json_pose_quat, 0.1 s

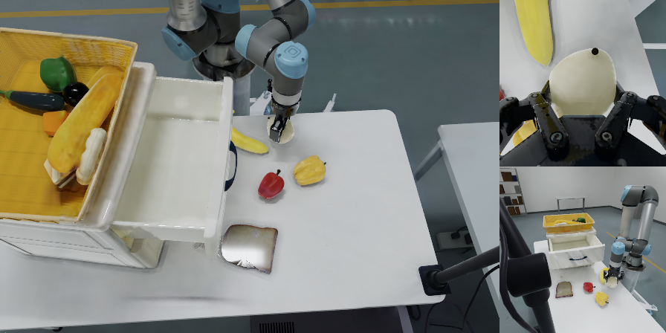R 244 322 58, 0 -1 -100, -100 0 0, 73. Camera 832 501 967, -42 -21 -88, -43 90 0
{"arm": {"position": [0.244, 0.322, 0.058], "rotation": [0.002, 0.707, -0.707, 0.002], "gripper": 0.073}}

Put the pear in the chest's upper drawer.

{"arm": {"position": [0.246, 0.322, 0.092], "rotation": [0.002, 0.702, -0.712, 0.003], "gripper": 0.032}}
